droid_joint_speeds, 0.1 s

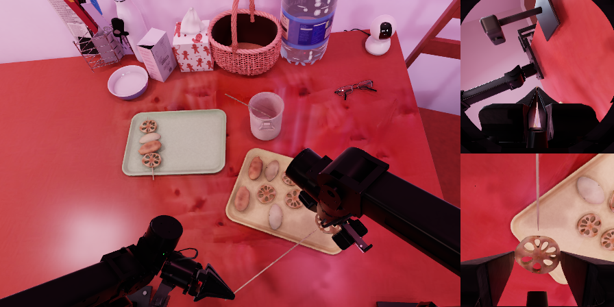R joints 44 88 71 -74 7 98, 197 -137 139, 6 -10 -99, 80 60 -1, 54. L joints -41 61 9 10 63 147, 50 62 102, -33 -89 -30, 39 17 -91, 1. Camera 2 -4 778, 48 11 -87, 7 -99 -9

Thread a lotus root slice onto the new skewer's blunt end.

[0.05, 0.01, 0.00, 0.00, 0.00, 0.04, 0.43, 0.00, 0.00, 0.00, 0.00, 0.00, 0.00, 1.00]
